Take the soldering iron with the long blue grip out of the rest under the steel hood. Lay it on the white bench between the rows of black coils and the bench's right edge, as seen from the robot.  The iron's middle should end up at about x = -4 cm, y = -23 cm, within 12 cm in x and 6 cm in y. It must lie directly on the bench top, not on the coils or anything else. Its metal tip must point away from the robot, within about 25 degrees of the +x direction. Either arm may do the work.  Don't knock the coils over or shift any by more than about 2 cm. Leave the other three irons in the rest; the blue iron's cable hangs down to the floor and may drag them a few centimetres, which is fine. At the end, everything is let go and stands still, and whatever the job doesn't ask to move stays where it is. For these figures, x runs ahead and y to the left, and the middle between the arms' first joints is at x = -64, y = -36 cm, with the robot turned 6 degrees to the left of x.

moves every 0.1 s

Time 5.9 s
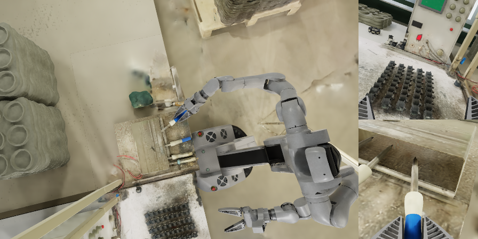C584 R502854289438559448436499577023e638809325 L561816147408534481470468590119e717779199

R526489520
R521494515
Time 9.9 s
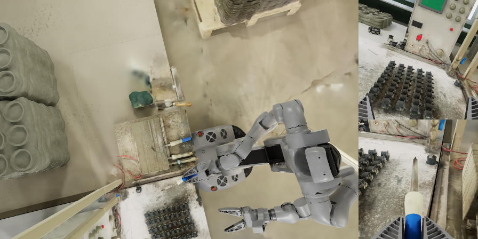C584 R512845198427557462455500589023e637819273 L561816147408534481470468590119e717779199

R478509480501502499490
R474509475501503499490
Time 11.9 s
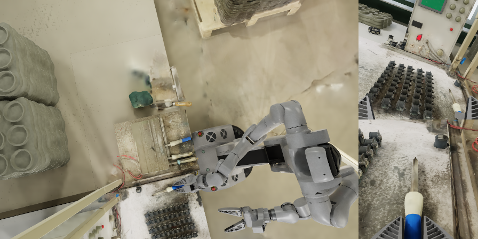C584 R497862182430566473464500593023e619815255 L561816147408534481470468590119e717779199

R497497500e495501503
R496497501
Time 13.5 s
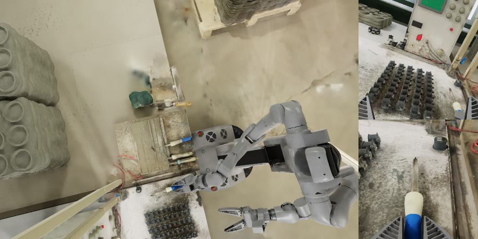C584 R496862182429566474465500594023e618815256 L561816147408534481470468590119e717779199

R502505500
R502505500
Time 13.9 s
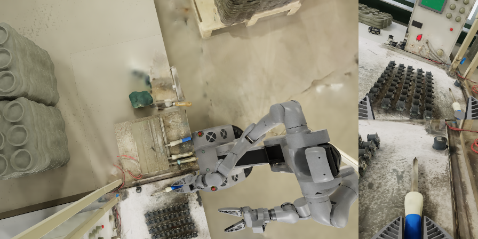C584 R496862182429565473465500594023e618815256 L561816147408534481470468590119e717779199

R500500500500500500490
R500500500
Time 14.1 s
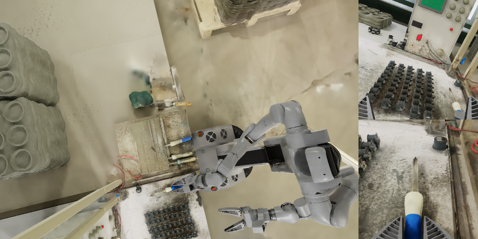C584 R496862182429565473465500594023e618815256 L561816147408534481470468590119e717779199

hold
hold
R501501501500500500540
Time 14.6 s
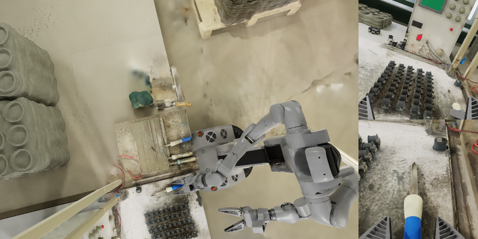C584 R496862182429565473465501594059e618815256 L561816147408534481470468590119e717779199

R501502501500500500511
hold
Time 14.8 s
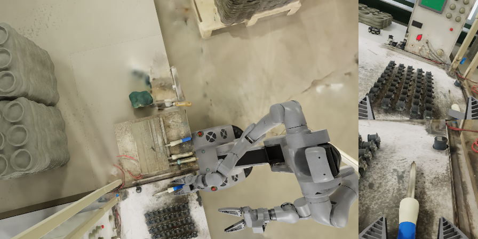C584 R496862182429565473465501594065e618815257 L561816147408534481470468590119e717779199

hold
hold
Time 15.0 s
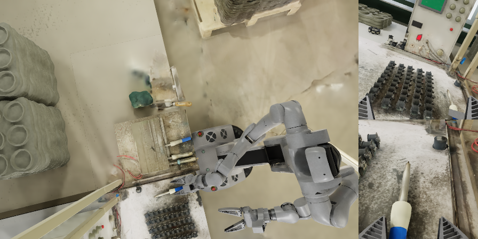C584 R496862182429565473465500594065e618815257 L561816147408534481470468590119e717779199

hold
R502491501
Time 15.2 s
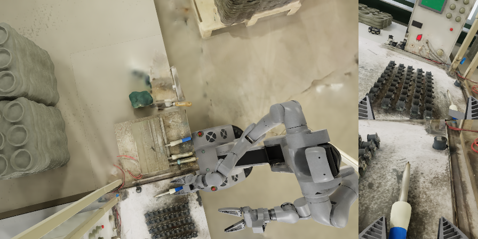C584 R496862182429565473465501594065e618815257 L561816147408534481470468590119e717779199

R504482501
R512472504500500501500
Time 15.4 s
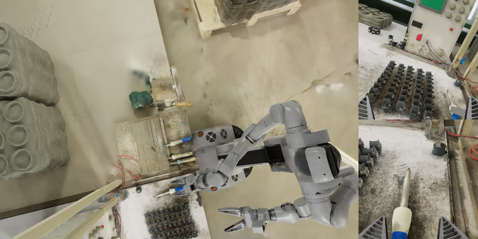C584 R497857183428564473465500594065e619815256 L561816147408534481470468590119e717779199

R517465507499500503500
R523464507498500503500
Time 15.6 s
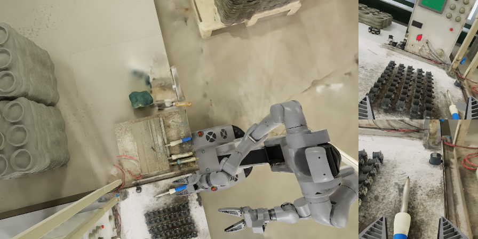C584 R500849184426562472465501594065e623815256 L561816147408534481470468590119e717779199

R526466508499499503500
R522476507499499503500
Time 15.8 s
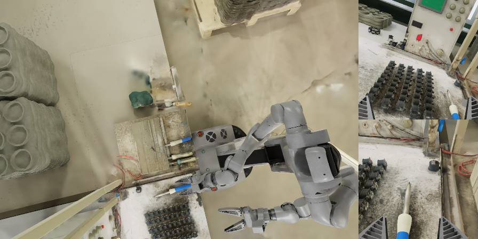C584 R504842185425559471465501594065e626816257 L561816147408534481470468590119e717779199

R517485506
R509495505
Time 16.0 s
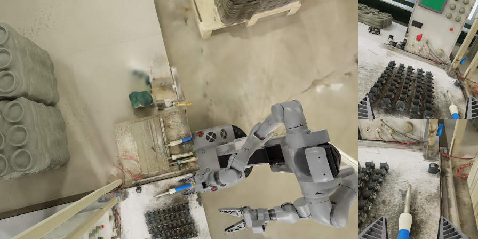C584 R507839186424558471465501594065e629816258 L561816147408534481470468590119e717779199

R504499501
R502501500
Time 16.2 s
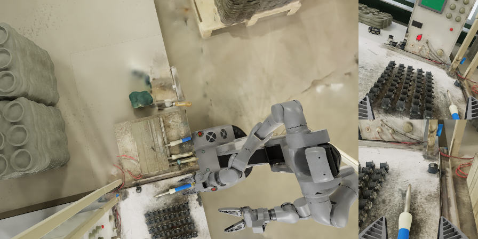C584 R507839187424559471465501594065e629816258 L561816147408534481470468590119e717779199

R502501500
R502501500
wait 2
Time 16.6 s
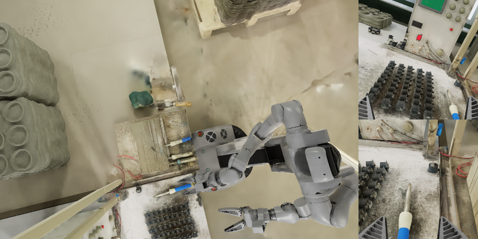C584 R508839187424559471465501594065e629816258 L561816147408534481470468590119e717779199

hold
hold
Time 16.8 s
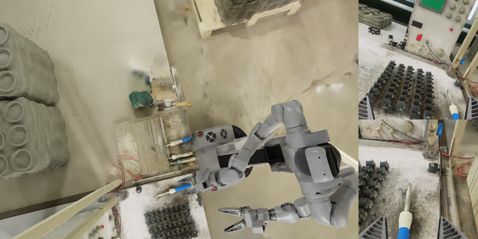C584 R508839187425559471465501594065e629816258 L561816147408534481470468590119e717779199

hold
hold
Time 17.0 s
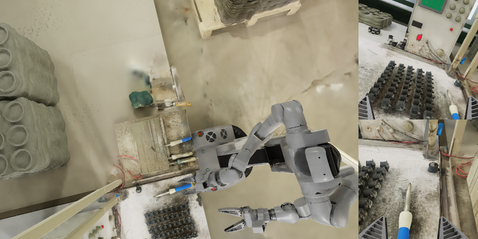C584 R508839187425559471465501594065e629816258 L561816147408534481470468590119e717779199

hold
hold
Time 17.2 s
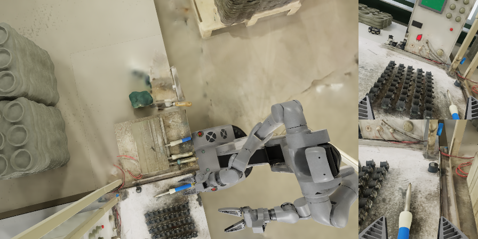C584 R508839187425559471465501594065e629816258 L561816147408534481470468590119e717779199

hold
hold
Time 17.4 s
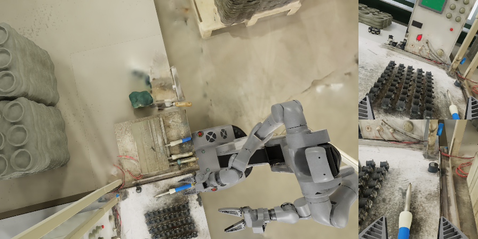C584 R508839187425559471465501594065e629816258 L561816147408534481470468590119e717779199

hold
hold
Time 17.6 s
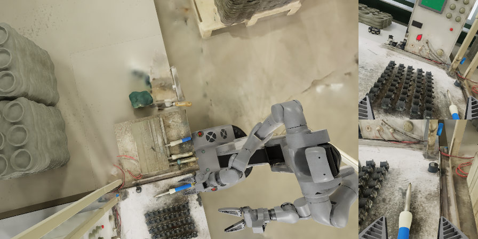C584 R508839187425559471465501594065e629816258 L561816147408534481470468590119e717779199

hold
hold
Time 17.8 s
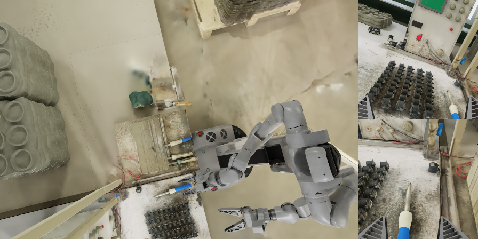C584 R508839187425559471465501594065e629816258 L561816147408534481470468590119e717779199

done
